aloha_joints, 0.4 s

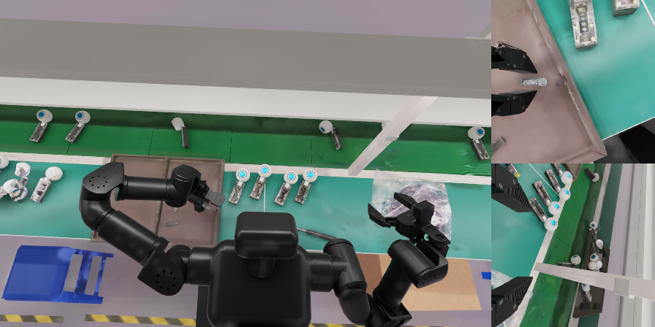R joints 26 -21 -75 -153 0 73 97, 265 -445 270, 73 34 -59, 40 -91 -2, 108. L joints -122 58 -148 -140 19 43 -45, 280 230 35, 0 0 -100, -89 45 0, 31. Camera -33 44 1276, 39 0 -92, 3 -100 1
[-2.130, 1.020, -2.581, -2.444, 0.327, 0.747, -0.781, 0.29, 0.459, -0.362, -1.308, -2.666, 0.006, 1.274, 1.685, 1.00]

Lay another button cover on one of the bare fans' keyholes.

[-2.109, 1.009, -2.578, -2.434, 0.327, 0.747, -0.765, 0.29, 0.459, -0.362, -1.308, -2.666, 0.006, 1.274, 1.685, 1.00]
